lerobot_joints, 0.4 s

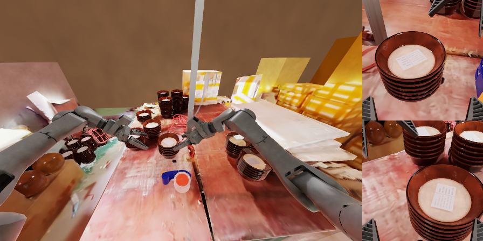R joints -19 -36 -28 -123 19 -71 48, 529 32 194, 29 68 -67, 92 -39 0, 119. L joints 26 65 15 -91 -26 24 -78, 540 246 194, 22 -71 -67, -96 -30 0, 119. Base. Camera 42 23 644, 86 -1 -51, 0 -100 0
{"right_j1.pos": -18.6, "right_j2.pos": -36.1, "right_j3.pos": -28.3, "right_j4.pos": -122.8, "right_j5.pos": 19.2, "right_j6.pos": -71.4, "right_j7.pos": 47.9, "right_grip.pos": 99, "left_j1.pos": 26.3, "left_j2.pos": 65.2, "left_j3.pos": 15.5, "left_j4.pos": -91.2, "left_j5.pos": -25.7, "left_j6.pos": 23.7, "left_j7.pos": -77.7, "left_grip.pos": 99, "forward.pos": 0.0, "left.pos": 0.0, "turn_left.pos": 0.0}

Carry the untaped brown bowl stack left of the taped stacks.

{"right_j1.pos": -18.6, "right_j2.pos": -36.1, "right_j3.pos": -28.3, "right_j4.pos": -122.8, "right_j5.pos": 19.2, "right_j6.pos": -71.4, "right_j7.pos": 47.9, "right_grip.pos": 99, "left_j1.pos": 26.3, "left_j2.pos": 65.2, "left_j3.pos": 15.5, "left_j4.pos": -91.2, "left_j5.pos": -25.7, "left_j6.pos": 23.7, "left_j7.pos": -77.7, "left_grip.pos": 99, "forward.pos": 19.9, "left.pos": 3.4, "turn_left.pos": -0.3}
